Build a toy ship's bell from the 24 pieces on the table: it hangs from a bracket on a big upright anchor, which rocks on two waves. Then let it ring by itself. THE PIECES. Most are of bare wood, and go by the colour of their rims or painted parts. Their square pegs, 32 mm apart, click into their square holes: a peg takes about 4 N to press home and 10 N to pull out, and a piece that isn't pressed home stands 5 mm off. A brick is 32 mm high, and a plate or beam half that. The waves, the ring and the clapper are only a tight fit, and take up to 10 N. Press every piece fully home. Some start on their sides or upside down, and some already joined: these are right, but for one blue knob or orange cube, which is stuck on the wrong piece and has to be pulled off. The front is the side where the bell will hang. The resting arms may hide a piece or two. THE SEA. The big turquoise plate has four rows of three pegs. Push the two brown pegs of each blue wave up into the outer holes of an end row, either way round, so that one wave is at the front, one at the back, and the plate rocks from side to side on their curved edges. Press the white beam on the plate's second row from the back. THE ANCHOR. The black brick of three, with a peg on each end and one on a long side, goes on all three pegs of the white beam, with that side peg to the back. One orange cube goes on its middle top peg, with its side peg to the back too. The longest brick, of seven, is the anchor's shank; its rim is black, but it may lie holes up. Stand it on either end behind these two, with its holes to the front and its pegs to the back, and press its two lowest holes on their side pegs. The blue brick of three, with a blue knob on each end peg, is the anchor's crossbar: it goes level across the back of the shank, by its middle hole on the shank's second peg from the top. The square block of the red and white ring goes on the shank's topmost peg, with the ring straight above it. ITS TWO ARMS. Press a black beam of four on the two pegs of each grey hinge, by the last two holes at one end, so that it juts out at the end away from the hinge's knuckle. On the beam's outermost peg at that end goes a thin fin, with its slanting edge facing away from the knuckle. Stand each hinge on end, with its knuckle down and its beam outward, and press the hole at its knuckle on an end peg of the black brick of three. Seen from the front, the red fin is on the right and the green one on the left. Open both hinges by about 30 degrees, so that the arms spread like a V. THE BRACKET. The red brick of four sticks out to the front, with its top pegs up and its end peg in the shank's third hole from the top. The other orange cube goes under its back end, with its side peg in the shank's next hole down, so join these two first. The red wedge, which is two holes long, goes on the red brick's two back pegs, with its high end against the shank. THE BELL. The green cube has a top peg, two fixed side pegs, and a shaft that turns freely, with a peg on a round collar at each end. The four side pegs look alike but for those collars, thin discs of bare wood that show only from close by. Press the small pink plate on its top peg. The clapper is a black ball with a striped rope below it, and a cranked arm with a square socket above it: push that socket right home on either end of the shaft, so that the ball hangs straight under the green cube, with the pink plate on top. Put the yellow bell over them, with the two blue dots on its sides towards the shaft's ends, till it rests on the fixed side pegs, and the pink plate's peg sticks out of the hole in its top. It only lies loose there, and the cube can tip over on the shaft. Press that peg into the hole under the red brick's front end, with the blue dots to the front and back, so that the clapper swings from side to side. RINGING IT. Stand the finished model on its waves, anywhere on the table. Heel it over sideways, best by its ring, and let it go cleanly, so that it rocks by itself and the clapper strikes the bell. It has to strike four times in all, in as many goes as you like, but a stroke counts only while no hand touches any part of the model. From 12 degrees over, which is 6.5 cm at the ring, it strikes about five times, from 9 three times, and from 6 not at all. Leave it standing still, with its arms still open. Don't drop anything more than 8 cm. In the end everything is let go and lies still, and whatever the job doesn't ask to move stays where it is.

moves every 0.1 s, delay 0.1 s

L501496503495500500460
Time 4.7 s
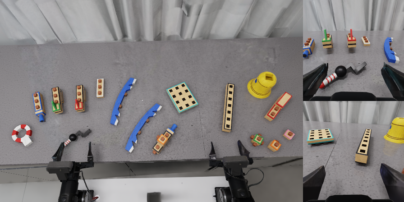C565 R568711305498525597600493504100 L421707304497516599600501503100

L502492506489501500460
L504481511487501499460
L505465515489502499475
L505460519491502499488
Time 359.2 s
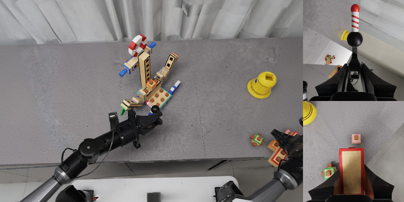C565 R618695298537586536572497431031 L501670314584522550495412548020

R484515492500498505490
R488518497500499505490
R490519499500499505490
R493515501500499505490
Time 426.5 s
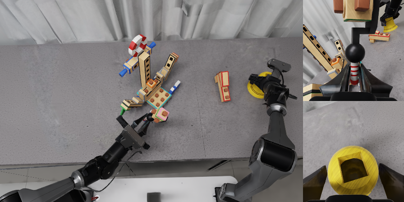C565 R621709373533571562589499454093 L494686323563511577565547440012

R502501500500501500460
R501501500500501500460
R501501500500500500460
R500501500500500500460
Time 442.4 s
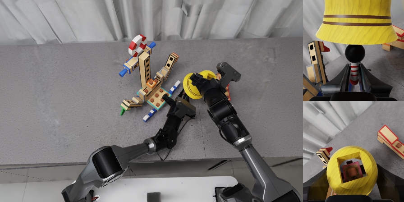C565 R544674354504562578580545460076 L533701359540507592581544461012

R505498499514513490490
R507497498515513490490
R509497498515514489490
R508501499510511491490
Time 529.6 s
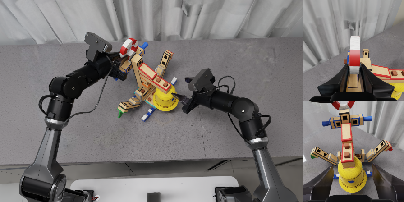C565 R519664341433547558565499576069 L473647362555541573580501440016

L491502487504501495490
L492501488503501496490
L493501489502501496490
L495501491502501497490
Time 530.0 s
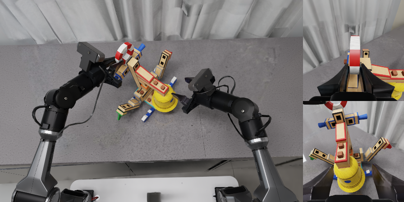C565 R519664341433547558565499576069 L470647358556534575580501439016

L495501491501501497490
L495501491502501497490
L495502491501501496490
L496501493501501497490
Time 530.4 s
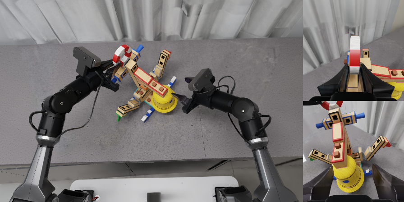C565 R519664341433547558565499576069 L469647355557531576580502439016

L497501495500501497490
L498501497
L499501498
L499501498
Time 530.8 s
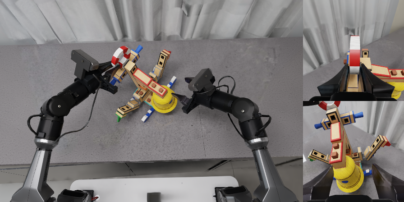C565 R519664341433547558565499576069 L468647354558529576579501439016

L499501498
hold
hold
hold
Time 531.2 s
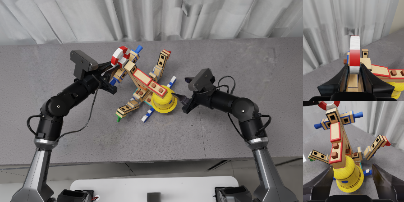C565 R519664341433547558565499576069 L468647354558529576579500439016

L500501499500500500540
L500501499500500500540
L501501500500501500540
L502504502499501500540
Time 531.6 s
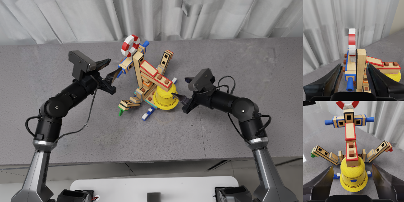C565 R519664341433547558565499576069 L467646353558528576579500439050

L502505502499501500540
L502506502498501501527
L502505502498500501511
L502505501
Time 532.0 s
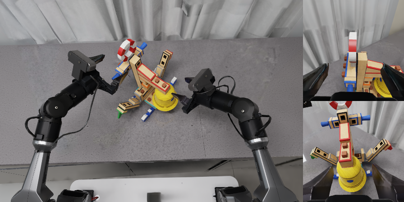C565 R519664341433547558565499576069 L467646353559527576579500439098

L501503501
hold
hold
hold
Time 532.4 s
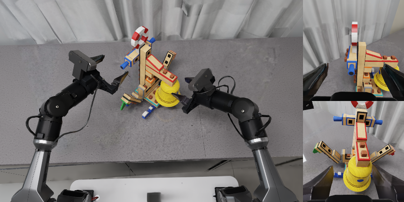C565 R519664341433547558565499576069 L467647354558529576580500440099

L501498499
L497497495
L494496491
L485492481
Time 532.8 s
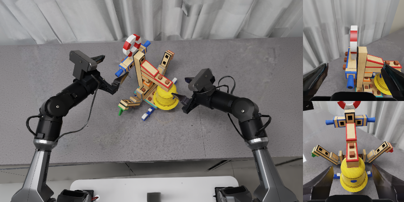C565 R519664341433547558565499576069 L467647353558530576579500439099

L480489474
L483491478
L486493480
L487496482
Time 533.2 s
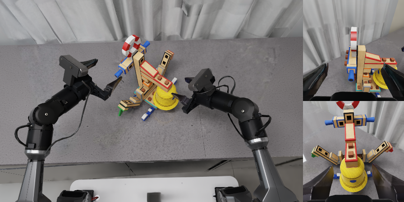C565 R519664341433547558565499576069 L462644347558529576579501439099

L488497483
L490497485
L492498488
L494499491
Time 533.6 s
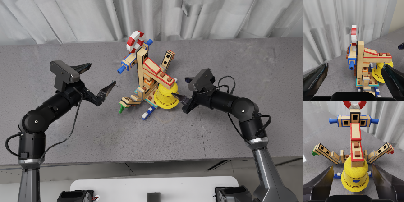C565 R519664341433547558565499576069 L458642341557529577580502440099

L495500492
L496500493
L496500493
L496500494
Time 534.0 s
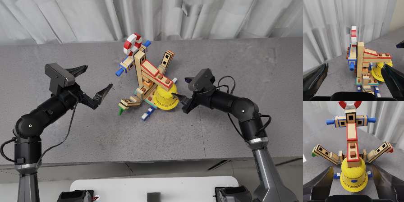C565 R519664341433547558565499576069 L456641339557529577580502440099

L498501496
L499502498
L501503500
L501503501
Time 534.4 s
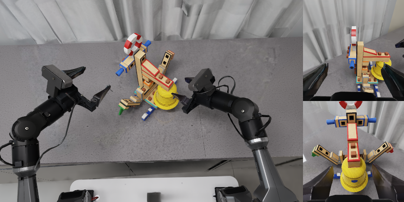C565 R519664341433547558565499576069 L455640337557529577580502440099

L501503501
L501503501
L501502501
hold
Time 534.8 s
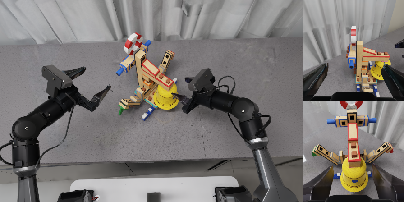C565 R519664341433547558565499576069 L455640337558529576580501439099

hold
hold
hold
hold
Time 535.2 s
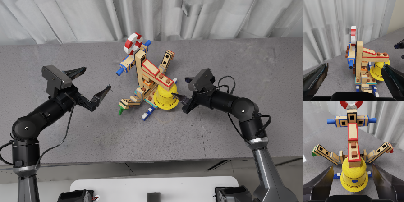C565 R519664341433547558565499576069 L455640337558528576579500439099

hold
hold
hold
hold
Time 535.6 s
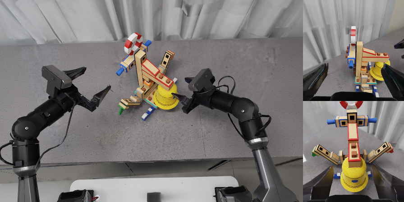C565 R519664341433547558565499576069 L455640337558528576579500439099

hold
hold
hold
hold
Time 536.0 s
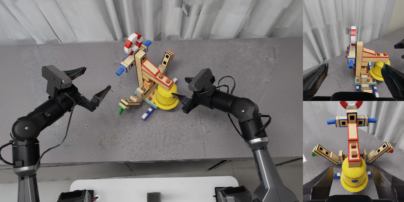C565 R519664341433547558565499576069 L455640337558528576579500439099

hold
hold
hold
hold
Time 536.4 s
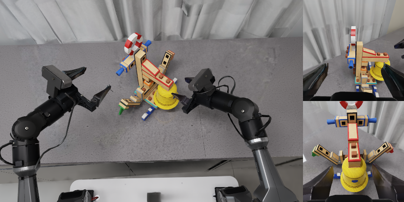C565 R519664341433547558565499576069 L455640337558528576579500439099

done
